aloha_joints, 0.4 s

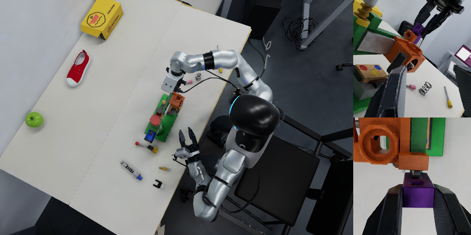R joints -120 -40 95 30 41 36 79, 344 -60 182, -1 23 -97, 100 5 0, 22. L joints -7 88 -63 -41 -82 -51 -15, 210 95 173, 70 -70 14, -63 -51 59, 39. Camera 156 274 1159, 11 -21 -97, -88 -47 0
[-0.123, 1.531, -1.096, -0.723, -1.428, -0.892, -0.267, 0.48, -2.091, -0.703, 1.662, 0.519, 0.711, 0.629, 1.376, 0.27]

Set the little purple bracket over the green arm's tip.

[-0.123, 1.531, -1.096, -0.723, -1.428, -0.892, -0.267, 0.50, -2.084, -0.701, 1.739, 0.493, 0.801, 0.609, 1.292, 0.00]
